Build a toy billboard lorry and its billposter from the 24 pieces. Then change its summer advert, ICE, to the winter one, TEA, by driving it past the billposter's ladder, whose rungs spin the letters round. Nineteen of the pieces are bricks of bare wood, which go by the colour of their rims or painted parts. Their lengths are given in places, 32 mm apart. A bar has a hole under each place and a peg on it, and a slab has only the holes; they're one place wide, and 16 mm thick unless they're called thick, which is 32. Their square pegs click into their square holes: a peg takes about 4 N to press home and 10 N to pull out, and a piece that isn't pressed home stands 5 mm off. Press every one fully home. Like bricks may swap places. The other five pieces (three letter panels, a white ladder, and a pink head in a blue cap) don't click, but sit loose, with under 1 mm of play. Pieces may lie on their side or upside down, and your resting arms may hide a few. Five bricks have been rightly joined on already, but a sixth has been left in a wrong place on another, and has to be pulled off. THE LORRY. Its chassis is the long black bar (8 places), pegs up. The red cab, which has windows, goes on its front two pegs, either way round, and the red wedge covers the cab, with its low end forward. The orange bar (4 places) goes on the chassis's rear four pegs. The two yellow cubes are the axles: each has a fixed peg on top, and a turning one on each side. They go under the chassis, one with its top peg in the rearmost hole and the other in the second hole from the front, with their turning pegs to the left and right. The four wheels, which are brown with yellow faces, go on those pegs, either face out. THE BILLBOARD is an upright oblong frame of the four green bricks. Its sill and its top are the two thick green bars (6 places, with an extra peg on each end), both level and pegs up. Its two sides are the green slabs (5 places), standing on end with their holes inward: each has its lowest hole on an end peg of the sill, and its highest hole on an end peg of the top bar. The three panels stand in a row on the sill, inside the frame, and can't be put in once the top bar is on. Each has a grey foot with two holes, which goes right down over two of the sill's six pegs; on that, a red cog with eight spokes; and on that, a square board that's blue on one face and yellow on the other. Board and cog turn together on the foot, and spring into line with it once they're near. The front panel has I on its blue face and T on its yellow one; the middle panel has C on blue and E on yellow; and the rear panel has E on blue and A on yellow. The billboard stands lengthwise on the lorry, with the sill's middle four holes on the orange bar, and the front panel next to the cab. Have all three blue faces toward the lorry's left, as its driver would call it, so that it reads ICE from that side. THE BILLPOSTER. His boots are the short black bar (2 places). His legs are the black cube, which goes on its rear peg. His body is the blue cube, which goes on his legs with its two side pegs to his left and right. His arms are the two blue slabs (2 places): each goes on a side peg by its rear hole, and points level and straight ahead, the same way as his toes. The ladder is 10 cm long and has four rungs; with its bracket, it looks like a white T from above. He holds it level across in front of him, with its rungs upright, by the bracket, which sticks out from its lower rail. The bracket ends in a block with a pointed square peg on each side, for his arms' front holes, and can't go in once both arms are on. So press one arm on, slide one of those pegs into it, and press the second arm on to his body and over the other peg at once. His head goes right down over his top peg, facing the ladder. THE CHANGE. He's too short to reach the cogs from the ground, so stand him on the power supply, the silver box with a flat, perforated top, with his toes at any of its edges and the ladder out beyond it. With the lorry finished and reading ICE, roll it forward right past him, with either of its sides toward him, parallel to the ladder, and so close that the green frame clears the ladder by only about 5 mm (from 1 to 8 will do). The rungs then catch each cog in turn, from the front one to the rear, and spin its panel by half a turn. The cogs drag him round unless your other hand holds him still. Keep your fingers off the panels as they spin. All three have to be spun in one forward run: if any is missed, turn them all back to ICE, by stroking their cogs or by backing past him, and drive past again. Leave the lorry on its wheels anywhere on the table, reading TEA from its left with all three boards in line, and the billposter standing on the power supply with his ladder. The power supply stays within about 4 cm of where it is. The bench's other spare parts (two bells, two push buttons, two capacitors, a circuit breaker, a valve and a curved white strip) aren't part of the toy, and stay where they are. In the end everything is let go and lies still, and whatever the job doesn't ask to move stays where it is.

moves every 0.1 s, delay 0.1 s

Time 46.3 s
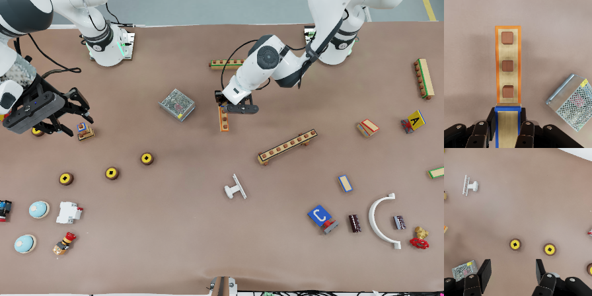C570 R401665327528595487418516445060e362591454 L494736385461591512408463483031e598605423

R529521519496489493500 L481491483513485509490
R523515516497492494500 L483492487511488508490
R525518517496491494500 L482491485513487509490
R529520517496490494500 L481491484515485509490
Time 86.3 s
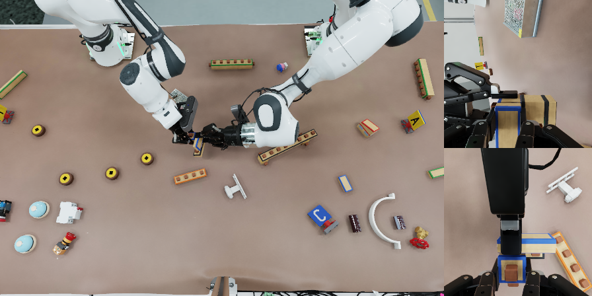C570 R465733346539590482483489402032e384604428 L470728346410542512539590481031e601630397

R516489499 L490504507
R518488499498500497490 L491504508
R520486498498500497490 L490505509501502500490
R520486498498500497490 L490505509
R520486498498500497490 L490505509
R513491499499500498490 L494503506
R507496501500501499490 L497502503501501500490
R501500501 L501501501501500500490
R496503502501501500490 L503501499
R493505503501501501490 L505500497500500499490
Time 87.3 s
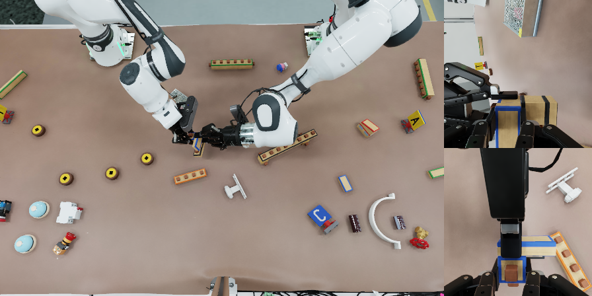C570 R465733346539590482482489402032e384604428 L470728346410542512539590481031e601631397

R493505503 L505500497
R490507503 L507500496
R488509504 L508500495
R488509504 L508500495
R488509504 L508500495
R491507503 L507500496
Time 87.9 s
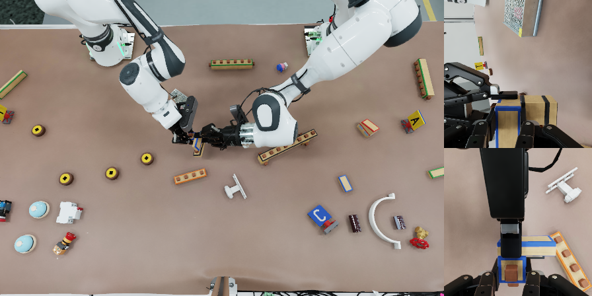C570 R465733346539590483482489402032e384604428 L470728345410542512539590481031e601631397

R493506503 L506500498
R496504503 L504501499
R498502502 L503501500
R498502502 L503501500
R498502502 L503501500
R498502502 L503501500
R498502502 L503501500
R498502502 L503501500
R498502502 L503501500
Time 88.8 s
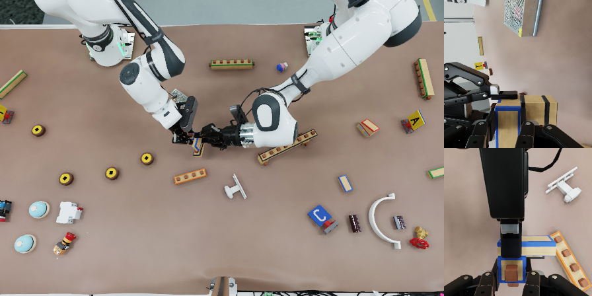C570 R465733346539590482482489402032e384604428 L470728345410542512539590481031e600631397

R498502502 L503501500
R498501502 L503500500
R498501502 L503500499
R498501502 L503500499
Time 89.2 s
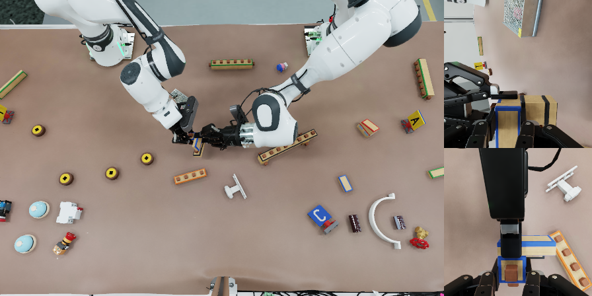C570 R465733346538591482481489402032e384604429 L470729346410542512539590481031e600631397

R498501502 L503500499
R498501502 L503500499
R498501501 L503499499
R498501502 L503500499
R498501501 L503499499
R498501501 L503499499
R498501501 L503499499
R498501501500499500516 L503499499
